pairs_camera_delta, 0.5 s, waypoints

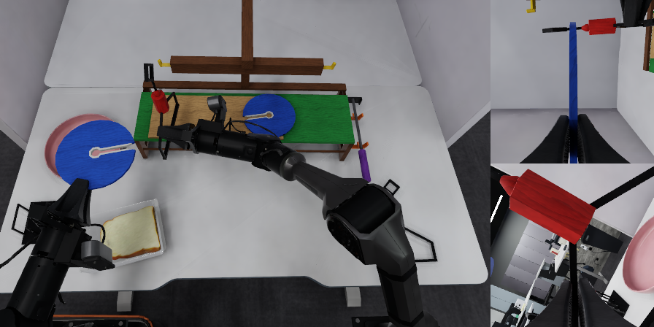R -172 -68 730, -98 -19 7, 8 -1 100, 5. L -273 41 573, 18 -88 44, -2 45 90, 5. Camera 849, 2 -45 -89

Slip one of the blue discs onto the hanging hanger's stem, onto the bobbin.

R: position x=+8 y=-9 z=-31 rotation rx=+3.2 ry=-3.0 rz=+0.1 grip=-5 | L: position x=-1 y=+0 z=+0 rotation rx=-0.2 ry=+0.1 rz=-0.3 grip=-5
